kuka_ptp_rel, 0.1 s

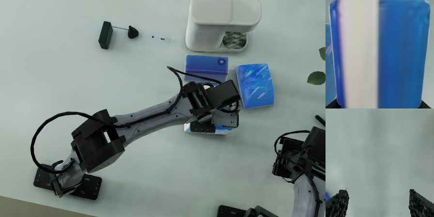R joints -16 68 37 -45 -6 75, 218 -325 68, 26 4 -96, -96 3 -26, 63. L joints -52 122 100 -57 6 29, 266 -86 83, 3 -21 -98, -99 -14 0, 49. Camera 57 -2 1072, 21 5 -98, 22 -98 0

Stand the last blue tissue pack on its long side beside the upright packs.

R: GRIP(62.4)
L: PTP_REL {A1 0.02, A2 0.40, A3 0.44, A4 -0.51, A5 -0.07, A6 -0.05}
L: GRIP(9.0)
